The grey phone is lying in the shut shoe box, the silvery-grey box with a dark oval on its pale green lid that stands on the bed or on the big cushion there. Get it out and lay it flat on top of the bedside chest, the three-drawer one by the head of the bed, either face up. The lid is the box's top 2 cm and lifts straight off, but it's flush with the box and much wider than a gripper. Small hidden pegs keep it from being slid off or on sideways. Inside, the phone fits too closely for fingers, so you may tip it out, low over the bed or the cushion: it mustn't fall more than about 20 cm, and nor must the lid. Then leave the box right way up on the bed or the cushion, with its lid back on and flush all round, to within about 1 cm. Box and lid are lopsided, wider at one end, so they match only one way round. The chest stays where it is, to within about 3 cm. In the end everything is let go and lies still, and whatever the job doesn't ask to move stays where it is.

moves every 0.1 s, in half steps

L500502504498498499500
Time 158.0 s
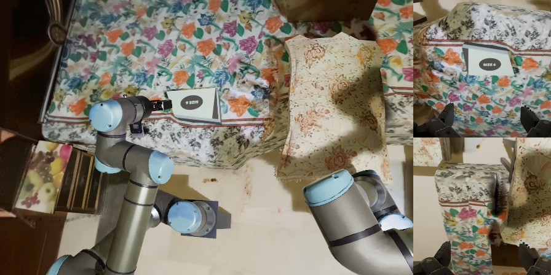C567 R644712335502587548400499506088 L401709355505587550400501507088

L500510516497490496500
L501520535493480492500
L501532556490470485500
L496548573485460482500
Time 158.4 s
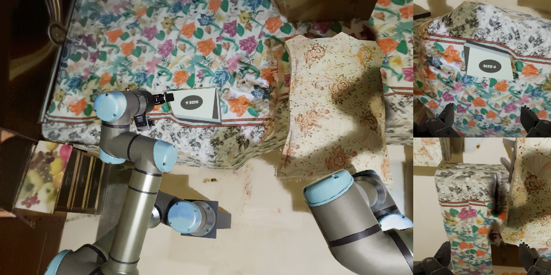C567 R644712335502587548400499506088 L401714361504589546400507494088

L491562586484452480500
L484580599482442479500
L477598606481436476500
L466614609480430475500
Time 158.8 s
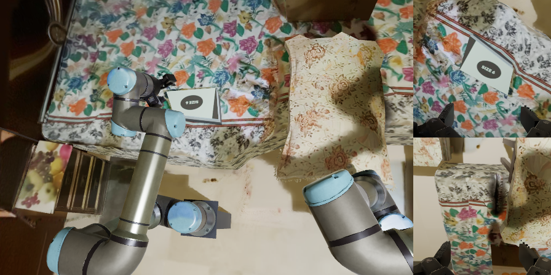C567 R644712335502587548400499506088 L398729379501593536411518457088

L455632610479426472500
L443648606478422474500
L435662596478420474500
L428672584477420476500
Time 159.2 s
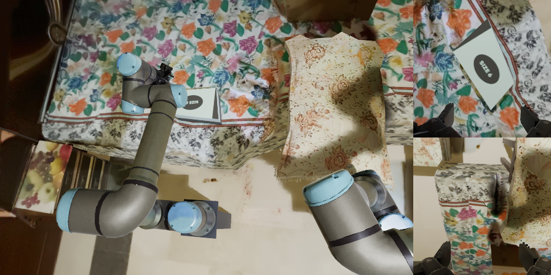C567 R644712335502587548400499506088 L387757397502597523446521418088

L422680571478420478500
L420682556477422480500
L420678540480426482500
L424670526482432483500
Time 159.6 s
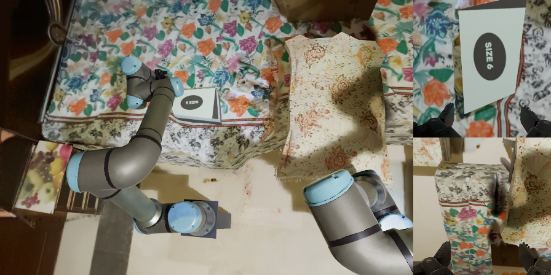C567 R644712335502587548400499506088 L375785406506599513488513402088

L430658514483438486500
L440638505484446488500
L451614498487456490500
L463586496491468492500
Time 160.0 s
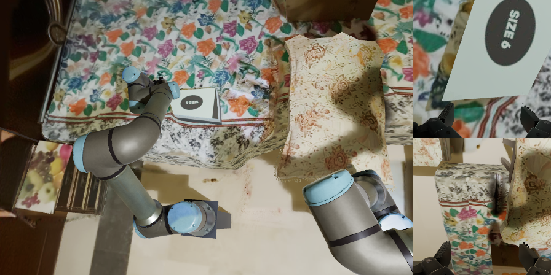C567 R644712335502587548400499506088 L363814407511599505526502403088

L476552498495480497500
L490522501498490499500
L496504503
hold
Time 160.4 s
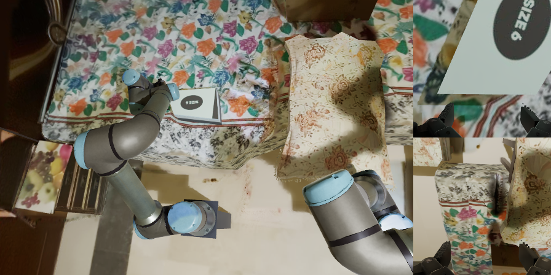C567 R644712335502587548400499506088 L361818407511599504532500405088

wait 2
R499500502
R499500506499502502500
R498500512500502504500
R498500520499504506500
R497500526498506508500
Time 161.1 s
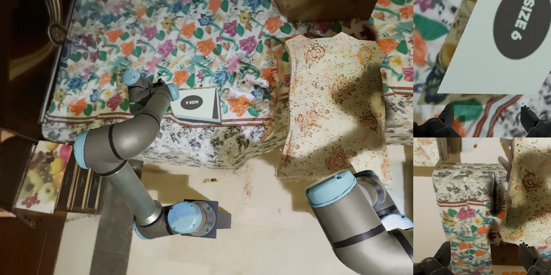C567 R644712337501588548400497507088 L361818407511599504532500405088

R494500536497508510500
R494500543498510512500
R491502550497510514500
R489504556496512516500
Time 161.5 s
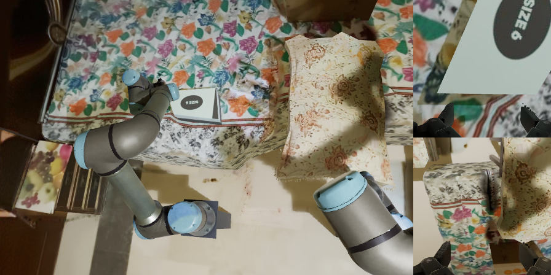C567 R642712345496589546402489514088 L361818407511599504532500405088

R484506565493512517500
R481508572493514517500
R474510579492516518500
R468514585492518518500
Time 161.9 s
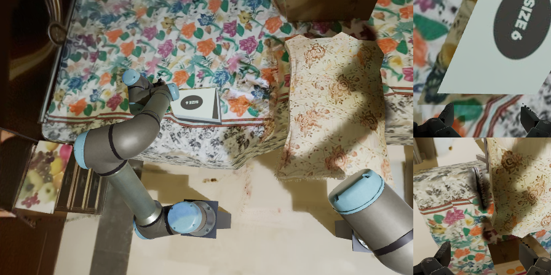C567 R638714359491590543405479523088 L361818407511599504532500405088

R461518590489518519500
R453524597488518518500
R445528602488520518500
R435532608486522517500
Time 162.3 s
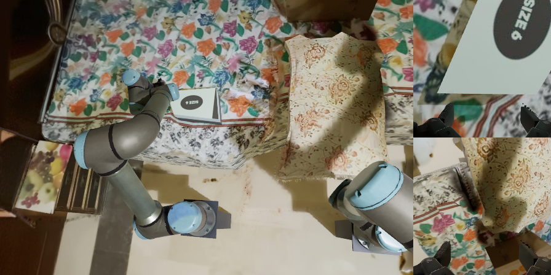C567 R629719376485592537412470536088 L361818407511599504532500405088

R425536609486522517500
R412542611484522516500
R401548612482522515500
R387554611481524514500
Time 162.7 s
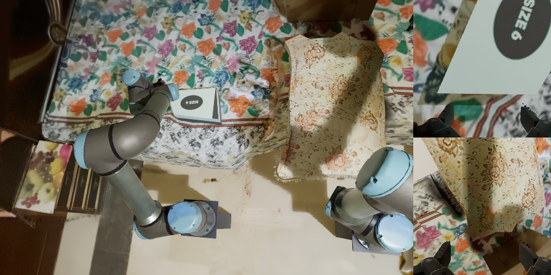C567 R616725394480593531420466550088 L361818407511599504532500405088

R377558610482524513500
R364564605482526513500
R352570601481526510500
R341574592481526510500
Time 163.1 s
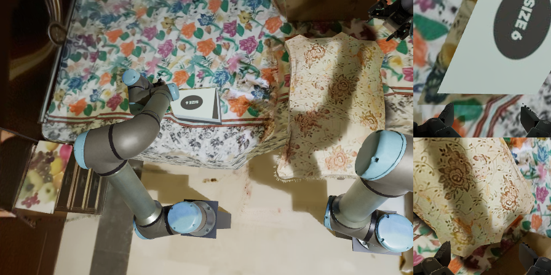C567 R588738415477595522433468567088 L361818407511599504532500405088

R331580584481526505500
R322582572481526505500
R314588563482526504500
R309590551482526504500
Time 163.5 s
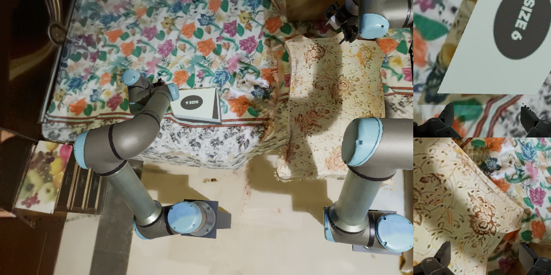C567 R555753428477596514446475581088 L361818407511599504532500405088

R304594539483526502500
R303594525484524500500
R303596511485524498500
R305596501486524497500
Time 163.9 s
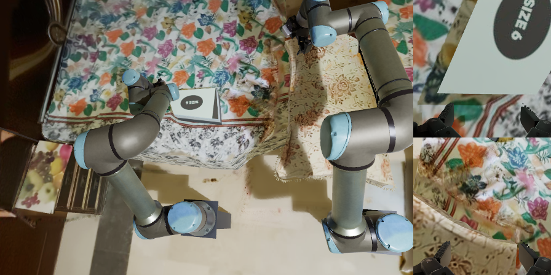C567 R520770432479597508460484590088 L361818407511599504532500405088

R307598488488524498500
R311596477489522496500
R320596466489522496500
R328592459490522497500
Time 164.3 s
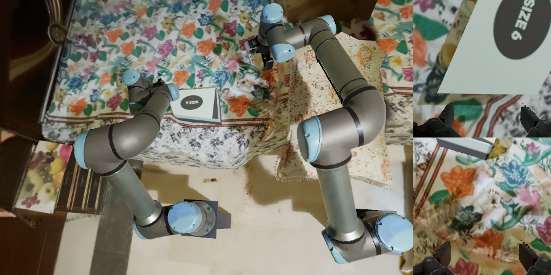C567 R486788428482598503473492596088 L361818407511599504532500405088

R339590451491520495500
R350584448493518496500
R363580446494518494500
R375576441495516497500
